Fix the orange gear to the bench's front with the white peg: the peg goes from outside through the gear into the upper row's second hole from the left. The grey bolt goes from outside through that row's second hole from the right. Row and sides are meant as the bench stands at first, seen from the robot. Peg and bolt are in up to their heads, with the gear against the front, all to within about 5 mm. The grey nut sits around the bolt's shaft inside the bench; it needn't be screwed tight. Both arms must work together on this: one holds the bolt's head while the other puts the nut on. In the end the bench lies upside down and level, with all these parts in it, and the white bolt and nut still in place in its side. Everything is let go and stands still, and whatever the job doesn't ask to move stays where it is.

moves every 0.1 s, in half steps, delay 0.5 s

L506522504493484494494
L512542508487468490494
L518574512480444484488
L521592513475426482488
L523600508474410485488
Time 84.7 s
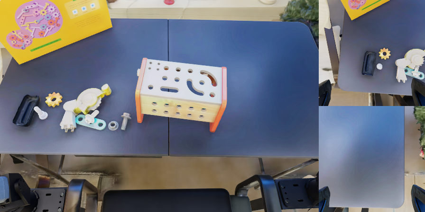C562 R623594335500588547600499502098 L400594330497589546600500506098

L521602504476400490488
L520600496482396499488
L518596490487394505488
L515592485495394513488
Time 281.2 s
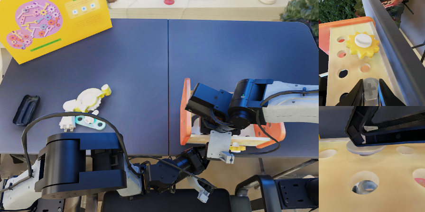C562 R542652312500595530400498506032 L544657296586510550479596517019

R501518493491498495490
R499512492490498498490
R498506490493498499490
R498504490493498499490
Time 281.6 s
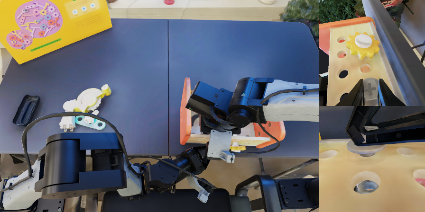C562 R542653312499596528400498506032 L544657296586510550479596517019

R498504490494498500490
R499504492
R498504490
R499504492
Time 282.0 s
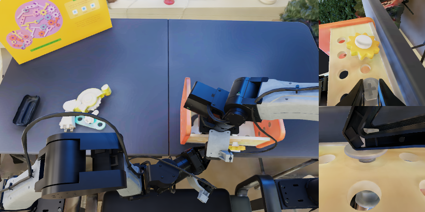C562 R542654313501597526400499506032 L544657296586510550479596517019

R499504492
R499504492
R500504494
hold
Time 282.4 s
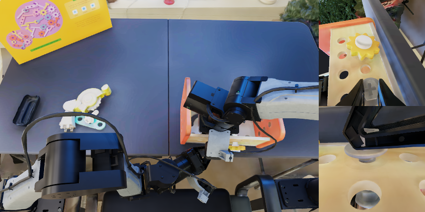C562 R542655312501597525400500506032 L544657295586510550479596517019

hold
L499500503
R503502497
R502502495499500498490 L500500504
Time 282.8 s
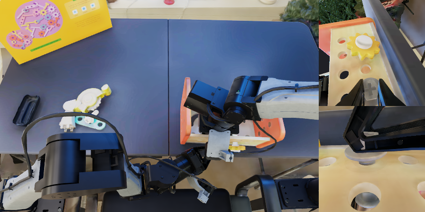C562 R542655312501597523400499506032 L544657295586510550479596517019

R502502495497500497490 L500498504
R501502493 L500498504
R502502495 L500498506
R500502496 L499500507
L500500504
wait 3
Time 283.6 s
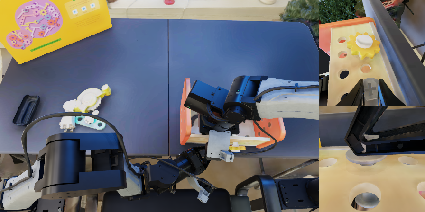C562 R542655311501598522400499506032 L544656296586510550480596517019

hold
hold
hold
hold
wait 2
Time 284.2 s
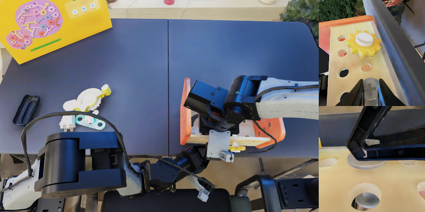C562 R542655311501598521400500506032 L544656296586509550480596517019

hold
R500500500498500501490 L498502501
R501502497 L499502503
R500502494494500500490 L499502503
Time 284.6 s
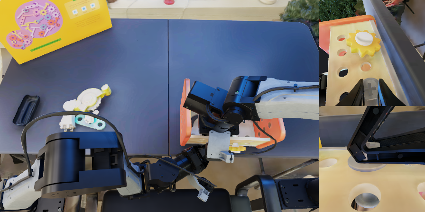C562 R542655311501598521400500505032 L544656296586509550480596517019

R501502491492500501490 L500500504
R500502489492500501490 L500500504
R500502489492500501490 L500500504
R499502492492500501490 L500500504
R499502492492500501490 L499500507
R499502492492500501490 L498500505
R499502492493500503490 L500500504
R499502492493498503490 L500500504
R499502492494498502490 L500500504
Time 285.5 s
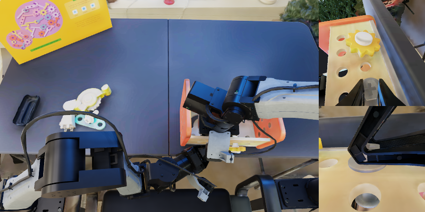C562 R542655310502598520400501505032 L544656296586510550480596517019

R499502492494500502490 L500500504
R499502492494500502490
R499502492
R500502494
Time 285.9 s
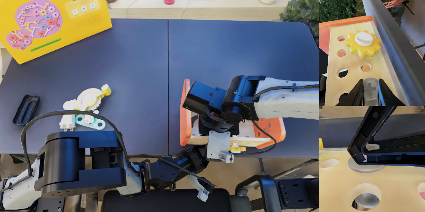C562 R542655310502598520400501505032 L544656296587510549480596517019

R500502494
R500502494
R500502494
R500502496496500502514
R499500498496500502512
R497500499496500502508
R491502495
R490492496502498504500
R490484496506498504500
R490466496512498504500
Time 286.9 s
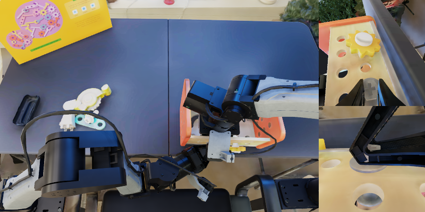C562 R543655310503598519400502506039 L544656297586510549479596517019

R489450494517496504500
R490422491521498504500
R490398491526498506500 L497500503
R506382493527504508500 L495500504
R521376498529510507500 L497500503
R535380507529518507500
R538384514532524508500
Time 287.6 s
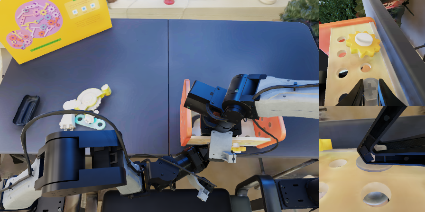C562 R544654309505598518400504506043 L544656296587510548480596517019

R533406523532522508500 L501500493
R524422527532520510500 L501500491
R516444532532514508500 L501500491
R509456537531508507500 L501502491
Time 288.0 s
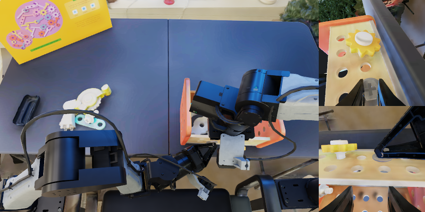C562 R547640302507598519400506506043 L544656297586510550479596517019

R505462539530506505500 L501502491
R505462539529504503500 L501502491
R505462539529504503500 L501502493
R505464539529502503500 L501502493
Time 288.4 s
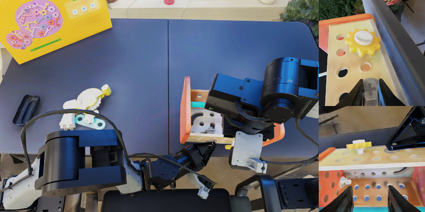C562 R552630299507598519401505515043 L544656298586510551479596517019

R506470534527502502500 L501502493
R506476530522502502500 L501502493
R506486524517502499500 L500502494
R506492519512500497500 L500502496
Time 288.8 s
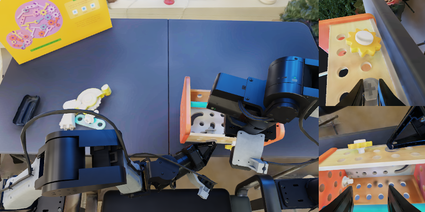C562 R552629299507598520402503517043 L544656298586509551480596517019

R504496514507500497500 L500502496
R501498508
hold
hold
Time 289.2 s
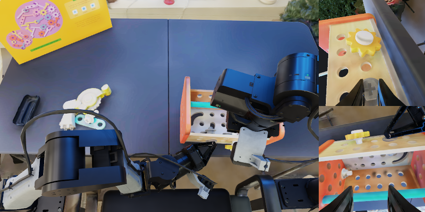C562 R553626301505596526402500518043 L544656298586509551480596516019

hold
hold
L497502499501500502518
L497502499501500502518
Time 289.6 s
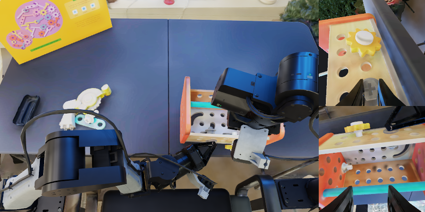C562 R553625303506595531402501518043 L544656298586509551480596516019

L498502501501500502514
hold
hold
hold
hold
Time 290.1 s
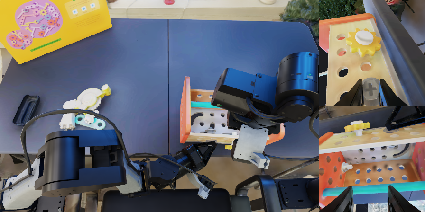C562 R553624303506595531402501518043 L544656298586509551480596516028

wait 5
L500502489
L499504481
L498506468
L498506460
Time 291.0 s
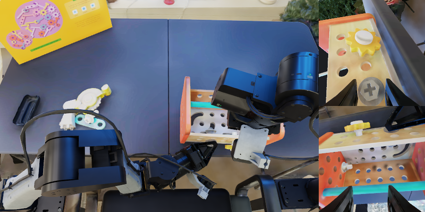C562 R553624303506595531402501518043 L543656298586510551479596517035

L507506460497498499500
L518508466495498498500
L538510476488496498500
L554508484486496497500
L552506489485496495500
L544512492485496495500
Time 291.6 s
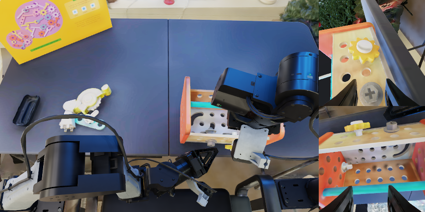C562 R553624303506595531402501518043 L544657292587511549478596518036

L538522493487496499500
L534526494487496499500
L530532494489498500500
L524536494490498502500
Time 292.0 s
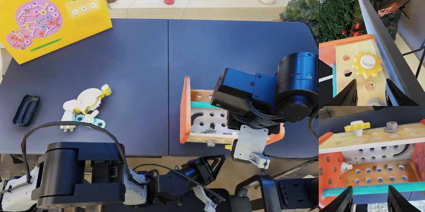C562 R553625303506595531402501518043 L549657288587513548477596515036

L519538494492498501500
L521536493492498501500
L523536493492498501500
L523534493492498501500
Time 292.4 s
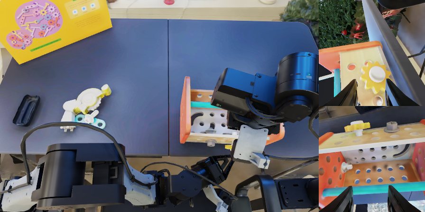C562 R553625303506595531402501518043 L555655287587514548479597510036

L517532493493498503500
L511534495494498502500
L509532496
L509530496
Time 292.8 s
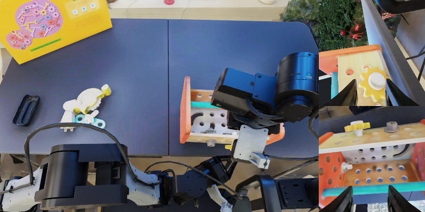C562 R553625303506595531402501518043 L557656287587516548478597507036

L509530496
L509532496
L503528497
L502514499
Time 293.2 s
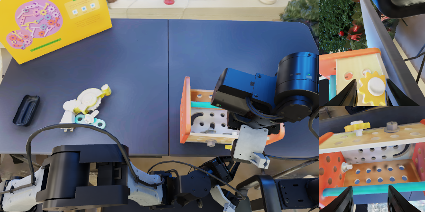C562 R553625303506595531402501518043 L558656287586517547478597506036

hold
L503494501
hold
hold
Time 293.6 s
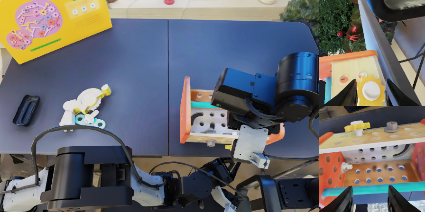C562 R553625303506595531402501518043 L559659286586518547477597505036

hold
L500500504500500500472
L499498509500500500472
L500496515500500500489
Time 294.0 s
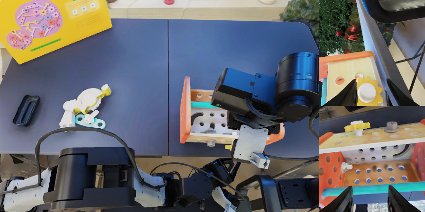C562 R553625303506595531402501518043 L560660286586518548477597504036

L500494522
L503490523
L502488530
L502486532
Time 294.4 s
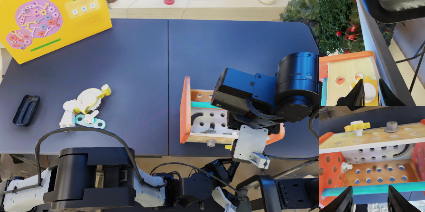C562 R553625303506595531402501518043 L560660286586518548478597504012

L503484527
L504480524
L503476523
L505474522
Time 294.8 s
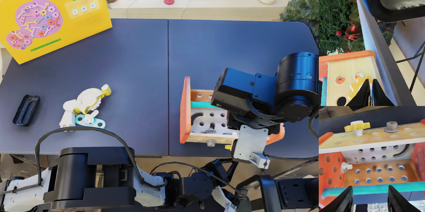C562 R553625303506595531402501518043 L560660287586518548478597504006

L505470522
L506466519
L505466517
L504466516
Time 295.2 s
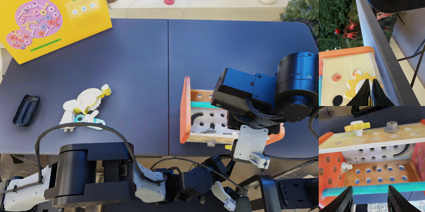C562 R553625303506595531402501518043 L559660290585519549477597503006

L504464514
L504466514
L504466514
L504464514
